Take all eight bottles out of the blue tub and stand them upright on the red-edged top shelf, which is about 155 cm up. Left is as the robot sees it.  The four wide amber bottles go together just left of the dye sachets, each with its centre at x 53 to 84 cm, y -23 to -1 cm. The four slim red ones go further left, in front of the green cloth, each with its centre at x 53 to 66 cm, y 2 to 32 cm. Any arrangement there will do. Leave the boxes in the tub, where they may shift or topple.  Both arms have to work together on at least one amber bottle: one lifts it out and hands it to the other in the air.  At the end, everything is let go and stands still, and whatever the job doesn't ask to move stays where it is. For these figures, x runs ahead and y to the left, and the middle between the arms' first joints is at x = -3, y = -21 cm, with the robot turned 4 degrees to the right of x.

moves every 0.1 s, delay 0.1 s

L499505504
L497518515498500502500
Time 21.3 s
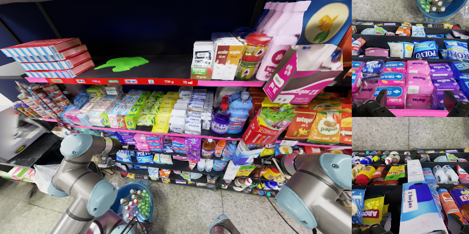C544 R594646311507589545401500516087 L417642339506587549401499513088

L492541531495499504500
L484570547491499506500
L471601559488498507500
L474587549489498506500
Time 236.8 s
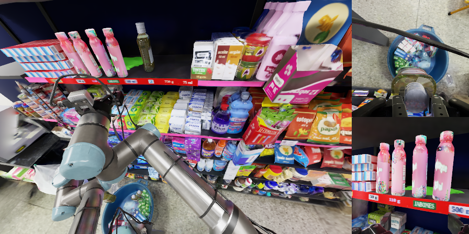C544 R421557351471500596596500529087 L354716295500600500400500508034

hold
R496504502
R485517506500497500500
R467536512500493500500
R445563518500488500500
R424591522500483500500
R436578519500486500500
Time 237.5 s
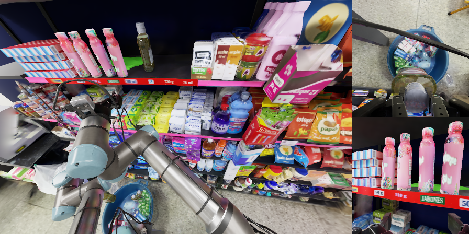C544 R412567354465500594594500535087 L354716295500600500400500508034

R426599518500482500500
R418621515499479500500
R433602511499483500500
R425626505499479499500
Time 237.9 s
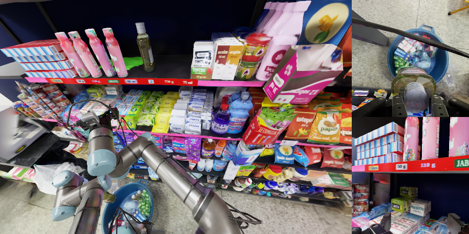C544 R396587358453500588588500547087 L354716295500600500400500508034

R445596502500484499500
R438623494500479499500
R454596494500484500500
R447626484500479500500
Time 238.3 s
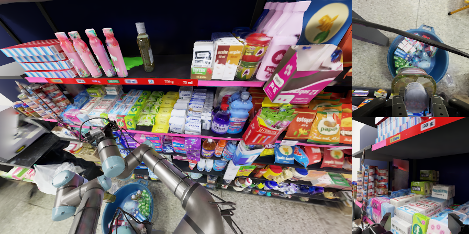C544 R379616358438500579579500562087 L354716295500600500400500508034

R461599486500484500500
R457630473500479500500
R469601478500483500500
R468630463500478500500
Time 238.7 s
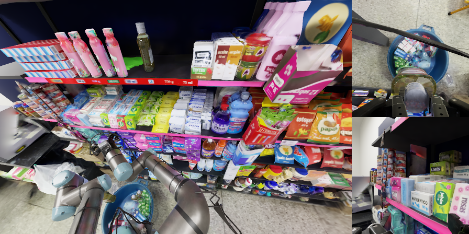C544 R369643353427500568568500573087 L354716295500600500400500508034

R478601469499483499500
R479628453499478499500
R486599462499483499500
R490623445500479500500
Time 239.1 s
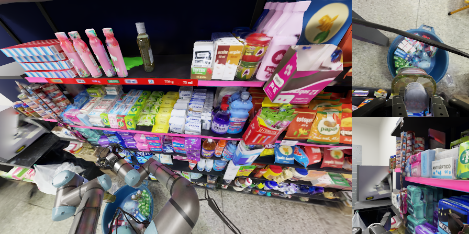C544 R363670345417500555555500583087 L354716295500600500400500508034

R495594456500484500500
R501614439500480500500
R509627423500477500500
R510604435500481500500
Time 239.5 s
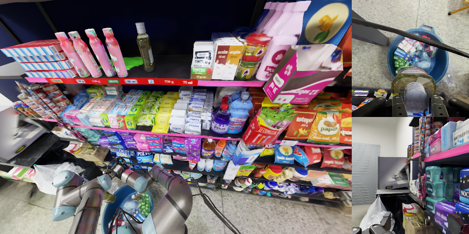C544 R362695332409500541541500591087 L354716295500600500400500508034

R517610424500479500500
R524608419499478500500
R521585435499483499500
R525583431499483499500
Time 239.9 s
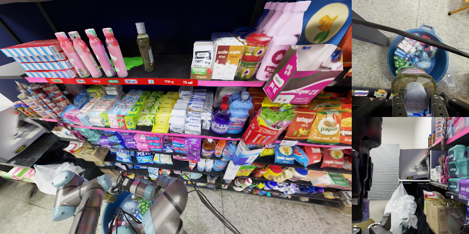C544 R365721314403500525525500597087 L354716295500600500400500508034

R527574434500484499500
R527566438500486500500
R523552450500488500500
R516536466500492500500
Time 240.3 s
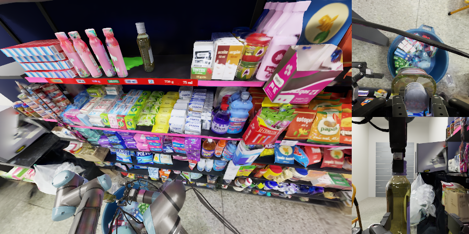C544 R371735300401500514514500599087 L354716295500600500400500508034

R510522480500495500500
R506513490
R503508495
R502505498
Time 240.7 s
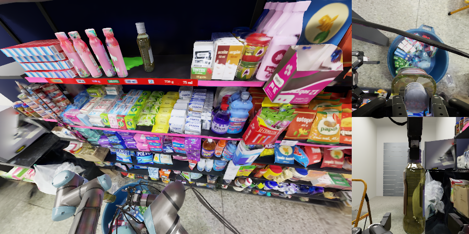C544 R374742294400500508508499600087 L354716295500600500400500508034

R501504499
R501503499
R500502500
hold
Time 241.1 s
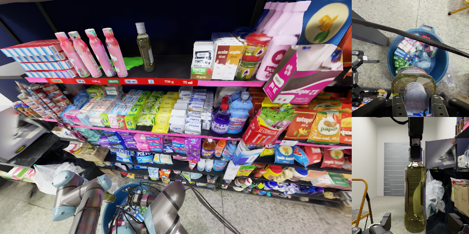C544 R374743294400500508508500600087 L354716295500600500400500508034

hold
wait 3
R494499500
R488499501
R483499501
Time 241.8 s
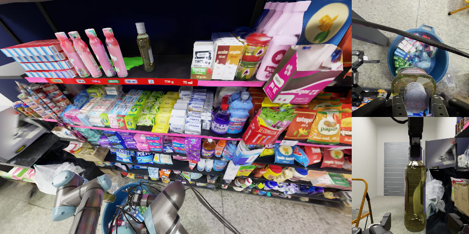C544 R373743294400500508508500600087 L354716295500600500400500508034

R479500500
R477500500
R476501500
R475501500
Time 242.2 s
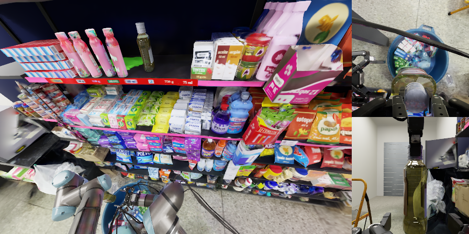C544 R368743294400500508508500600087 L354716295500600500400500508034

R481501500
R480500500
R480500500
R478500500
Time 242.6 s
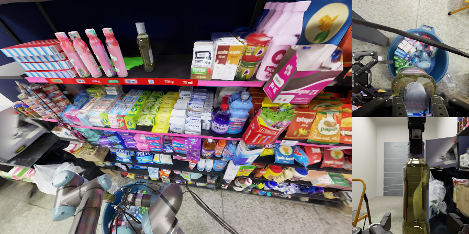C544 R363743294400500508508500600087 L354716295500600500400500508034

R477500500
R476501500
R475501500
R475501500
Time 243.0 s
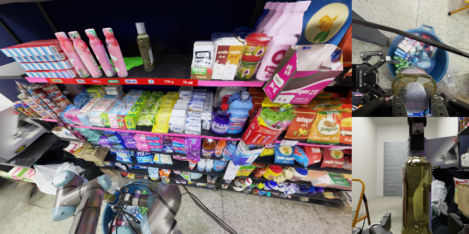C544 R358743295400500508508500600087 L354716295500600500400500508034

R481501500
R486500499500500500460
R491500499500500500460
R495500499500500500460
